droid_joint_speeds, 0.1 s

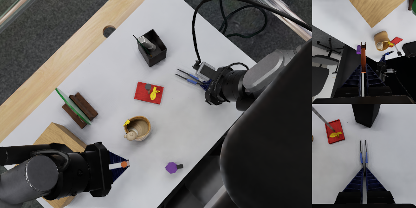R joints -18 -53 81 -103 21 46 0, 217 -209 13, 52 13 -85, 25 -97 0, 10. L joints -65 65 -91 -99 118 50 11, 222 133 178, -33 -43 -84, 78 -62 0, 15. Camera 176 60 995, 11 -12 -99, -74 -68 0

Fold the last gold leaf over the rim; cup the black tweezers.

[-0.03, 0.03, 0.00, 0.01, -0.04, 0.02, -0.02, 0.93, 0.00, 0.00, 0.00, 0.00, 0.00, 0.00, 0.00, 1.00]
